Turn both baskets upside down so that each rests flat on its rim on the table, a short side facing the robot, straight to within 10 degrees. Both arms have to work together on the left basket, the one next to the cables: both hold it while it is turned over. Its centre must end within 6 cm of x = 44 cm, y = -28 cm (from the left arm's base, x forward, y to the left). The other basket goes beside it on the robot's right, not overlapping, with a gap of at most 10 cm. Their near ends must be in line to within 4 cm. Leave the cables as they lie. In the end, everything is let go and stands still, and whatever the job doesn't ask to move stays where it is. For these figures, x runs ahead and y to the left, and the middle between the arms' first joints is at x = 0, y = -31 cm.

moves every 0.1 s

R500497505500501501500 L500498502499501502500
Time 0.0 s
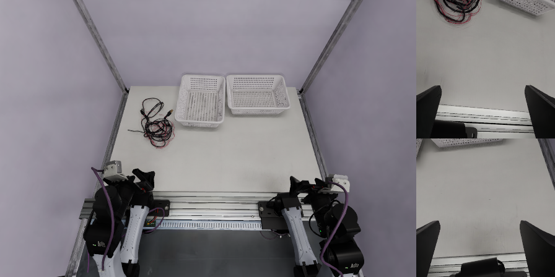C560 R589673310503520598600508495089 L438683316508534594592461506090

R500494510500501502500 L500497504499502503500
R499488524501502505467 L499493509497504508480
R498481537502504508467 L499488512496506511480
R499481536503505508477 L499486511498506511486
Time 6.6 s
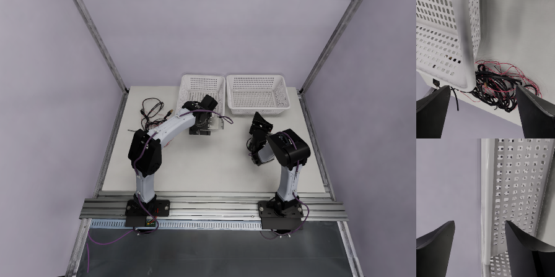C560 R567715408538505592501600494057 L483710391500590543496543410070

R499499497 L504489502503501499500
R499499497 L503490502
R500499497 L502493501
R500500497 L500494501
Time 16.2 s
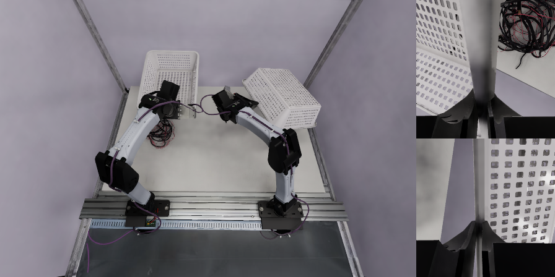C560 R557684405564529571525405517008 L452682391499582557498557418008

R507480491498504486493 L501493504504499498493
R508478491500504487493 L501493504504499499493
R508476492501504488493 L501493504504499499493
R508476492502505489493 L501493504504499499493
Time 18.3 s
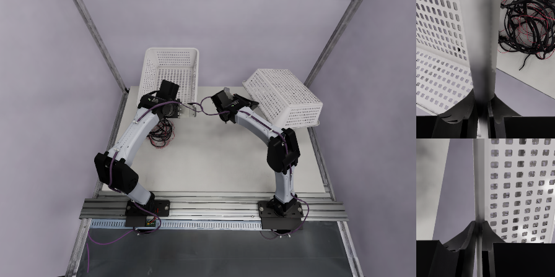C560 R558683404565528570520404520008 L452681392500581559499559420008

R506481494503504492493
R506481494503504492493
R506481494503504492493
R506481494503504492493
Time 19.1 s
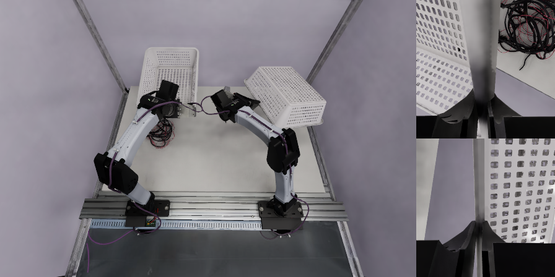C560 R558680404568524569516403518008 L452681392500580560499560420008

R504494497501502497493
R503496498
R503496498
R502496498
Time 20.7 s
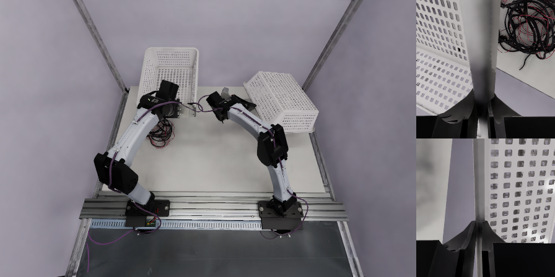C560 R556690406573526563523404513008 L452681392500580560499560420008

R515537497503514510493
R515537496502515511493
R514539493501514509493
R514540491500513508493
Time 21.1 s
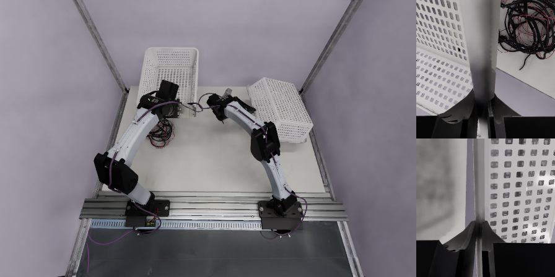C560 R558700407578529556532405505008 L452681392500580560499560420008

R513543490499511506493
R511545490499509505493
R507547492499507505506
R505551492498505504500
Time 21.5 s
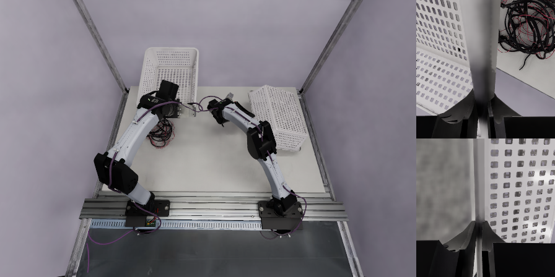C560 R559711406580531551535406502008 L452681392500580560499560420008

R502555493497504504500
R498558494497503505500
R496559495498503507500
R495559494498503508500
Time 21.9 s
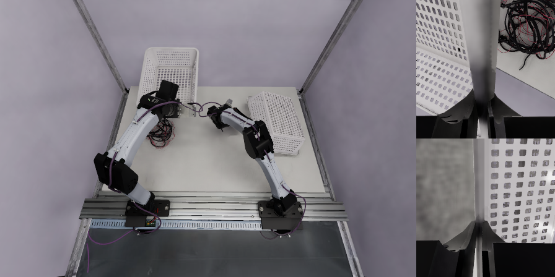C560 R559722406581531550534406503008 L452681392500580560499560420008

R495556493498503509500
R494555493498503511500
R496551493498503512500
R497547493498503512500
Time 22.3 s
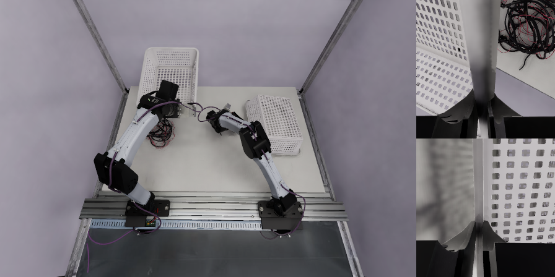C560 R558730406580531551535406502009 L452681392500580560499560420008

R498540493497503512500
R498534493497503511500
R497530493497503511514
R496528493497503512510
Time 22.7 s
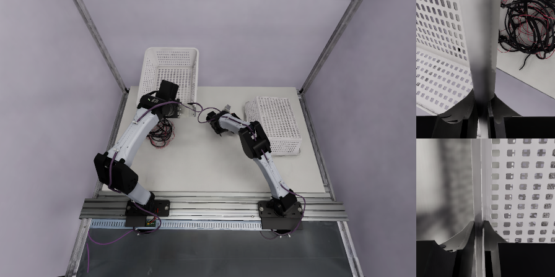C560 R557734406579534551539408501016 L452681392500580560499560420008

R494524492496503514507
R491520491496503515500
R489508491496503517500
R487497491496502518500
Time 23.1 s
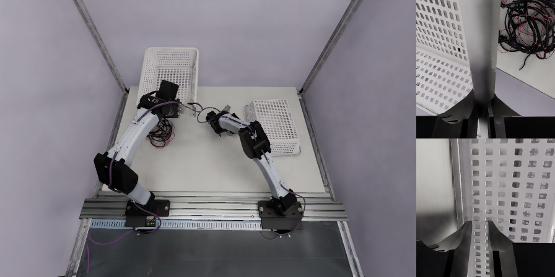C560 R556737406577540550544410503019 L452681392500580560499560420008

R488480492496501517500
R489463493496500515500
R491462494497500513500
R496457494494496508540
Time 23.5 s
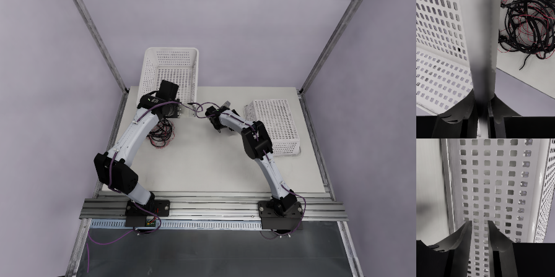C560 R554728406574545550550413503024 L452681392500580560499560420008

R501459492489493504540
R502471491488493503531
R504468490486490500500
R507465491484488498500
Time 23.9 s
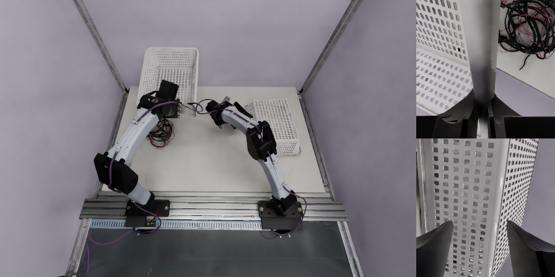C560 R554717406572545553545412514060 L452681392500580560499560420008

R507474491486490499500
R507473493488487499500
R508475495490484498500
R509477497493480498500
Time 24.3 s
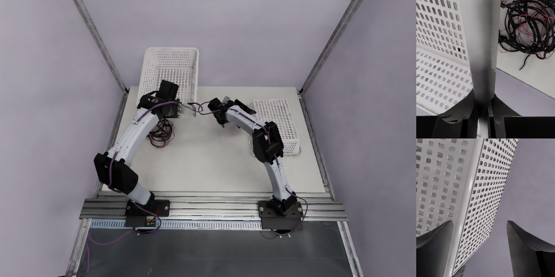C560 R557708404570545556533410530060 L452681392500580560499560420008

R506475503499476501500
R504477508504474504500
R501479513507472506500
R497481518509470507500
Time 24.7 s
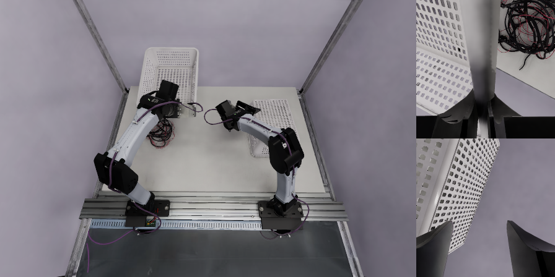C560 R561700401558541570521409536060 L452681392500580560499560420008

R496483520509468507500
R496482521510467506500
R494479521510466506500
R492476521511465506500
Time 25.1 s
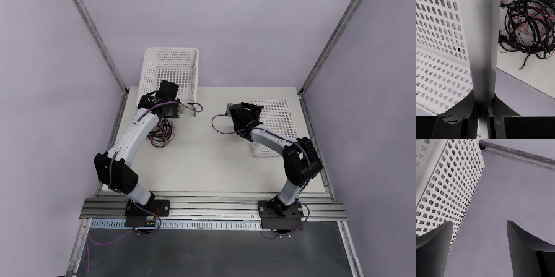C560 R564697403540538583511408537060 L452681392500580560499560420008

R491474520512464506500
R490475518512463505500
R489475516512462505500
R486474514512461504500 L501500500
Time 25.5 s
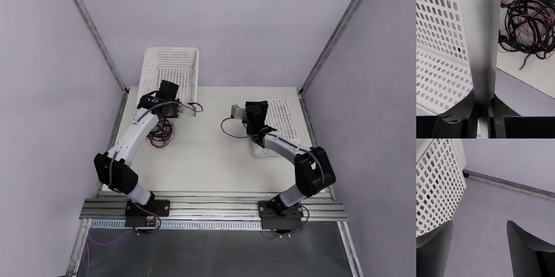C560 R568691406518533593502406533060 L452681392500580560499560420008

R483474512512460504500
R477475508513459505500 L506500498
R472476505512459505500 L511500496
R465478500512458506500 L522500491499501500493
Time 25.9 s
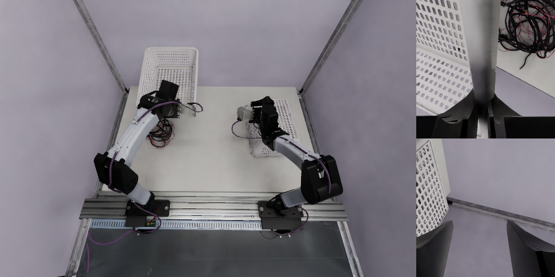C560 R569687409494527596494404527060 L452680391499580560499560420008

R460479497512458506500 L531501487
R458480494512458507500 L540501483497501499493
R458480491512458507500 L542502482496501499493
R459478489512458507500 L540502483496499500493
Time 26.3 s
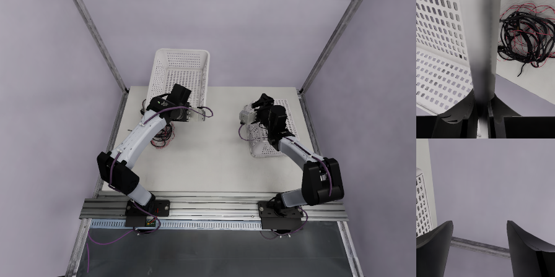C560 R563684410466521592491402519060 L464680387503580560495560420008

R459478486512459507500 L539502483496498500493
R459479484512458506500 L538503482495498501493
R459482483511458506500 L538503481495498501493
R461484483510459505500 L536503481496498501493
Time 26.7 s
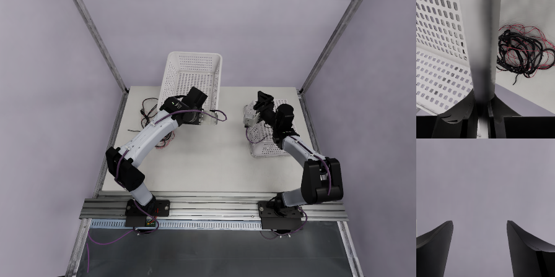C560 R557679409442512580491401509060 L477680383505581558494558419008

R463485484509461505500 L532503482496497502493
R468482484509466504500 L523503485496497502493
R471479483510469504500 L518503488497496503493
R475481482509471504500 L514503489497496503493
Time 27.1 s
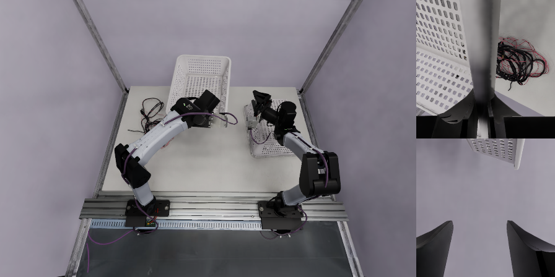C560 R551677408425507566492400502060 L486680380506583556494556418008

R477485483508473503500 L513502489497497503493
R480488483506475503500 L513502490497498503493
R484490483505479502500 L508503492498498503493
R485490483505479502500 L506503493498498504493
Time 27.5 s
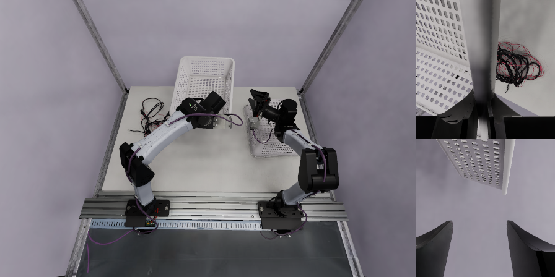C560 R548675407417503556494400497060 L490680378507583555494556417008

R485490483505478502500 L505503493498498504493
R485491484505478502500 L506503493498498504493
R486494484504478502500 L505503494498498504493
R487494483503479502500 L503503494498498504493
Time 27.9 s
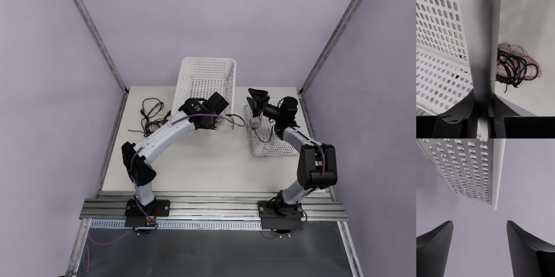C560 R545673407412500548495400492060 L492680377507583555494555417008

R489495483502481502500 L501503495499498504493
R491496483501482502500 L500503496499498504493
R493498483500485502500 L499502496499498504493
R494500484500487501500 L499503496499498504493
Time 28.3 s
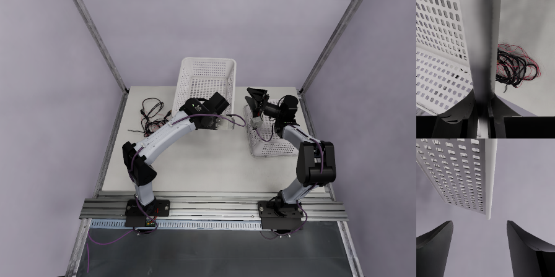C560 R544671406408498540497401488060 L492680377507583555494555417008

R495501485499489501500 L499503496499498504493
R496502486499490501500 L500502496499498504493
R496502487498490501500 L500503496499498504493
R496503487498490501500 L500503496499499504493
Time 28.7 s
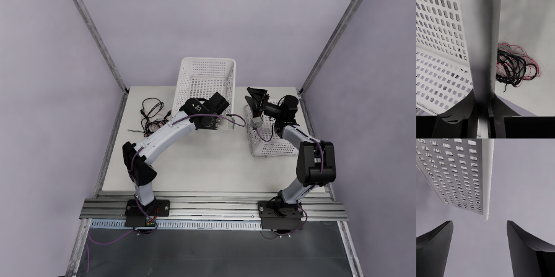C560 R543670406408497539498401487060 L492680377506583555494555417008

R496504487498490500500 L500503496499499504493
R497504487498490500500 L500503497499499504493
R497504487498490500500 L500503496499499504493
R497504487498490500500 L500503496499499504493
R497504487498490500500 L500503497498499504493
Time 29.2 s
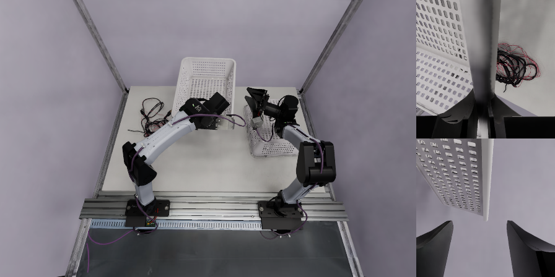C560 R543670406408497539498401487060 L492680377506583555494555417008

R497504488498491500500 L499503497499499504493
R497504488498491500500 L500503496499499504493
R497504488498491500500 L500503496499499504493
R497504488498491500500 L500503497499499504493
R497504487498491500500 L499503497499499504493
R497504487498491500500 L499503497499499504493
R497504487498490500500 L500503496499499504493
R497504487498490500500 L500503496499499504493
R497504487498491500500 L499503497499499504493
R497504488498491500500 L500503497499499504493
R497504488498491500500 L500503497499499504493
R497504488498491500500 L499503497499499504493
R497504488498491500500 L500503497499499504493
R497504488498491500500 L500503497499499504493
R494504488498490500500 L500503496499499504493
R490503488498490500500 L500503497499499504493
R481503490498491499500 L499503497499499504493
R472502491498492499500 L500503497499499504493
R462503492497491498500 L500503497499499504493
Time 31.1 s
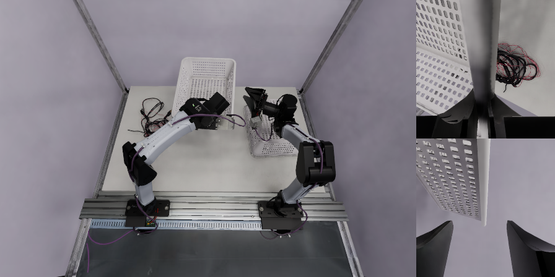C560 R540669405407498536497401487060 L492680377506583555494555417008

R455503493497492497500 L500503497499499504493
R460504496497494497500 L500503496499499504493
R466506497496496497500 L499503497499499504493
R477509497496496498500 L500503497499499503493
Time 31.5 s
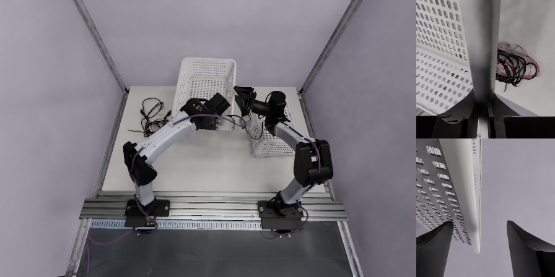C560 R529668405406500534496401486060 L492680377506583555494555417008

R484510497496496499500 L499502497499499503493
R490508496497496499460 L499502497499498503493
R492506494498495500460 L499502497499499503493
R493504492498494500460 L499502498499499502493
